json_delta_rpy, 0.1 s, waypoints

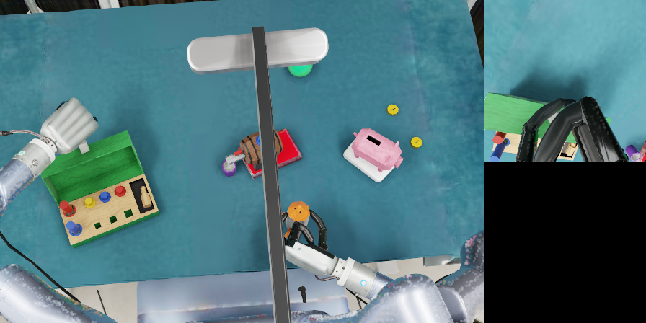R 268 -120 114, 94 -1 -35, 0 100 -3, 44, tips -11 91 124, -24 127 146, -25 78 85, -39 80 71, -56 81 63. L 503 339 125, 13 -5 -99, 56 -82 12, 0, tips 26 98 110, 52 105 135, 40 78 77, 54 79 64, 69 81 54. Camera -60 29 1331, 35 -3 -94, -9 -100 0

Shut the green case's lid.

{"right": {"position": {"x": -0.1, "y": -0.3, "z": -4.0}, "rotation": {"roll": -0.5, "pitch": -2.1, "yaw": 0.2}, "grip": 0.00, "thumb": {"thumb_x": -0.1, "thumb_y": -0.4, "thumb_z": 0.6}, "index": {"index_x": 0.0, "index_y": -1.2, "index_z": -0.2}, "middle": {"middle_x": 0.0, "middle_y": 0.0, "middle_z": -0.1}}, "left": {"position": {"x": 4.4, "y": 0.6, "z": -1.8}, "rotation": {"roll": 1.8, "pitch": -0.5, "yaw": -0.5}, "index": {"index_x": 0.0, "index_y": -0.1, "index_z": -0.1}, "middle": {"middle_x": -0.1, "middle_y": 0.1, "middle_z": -0.1}}}
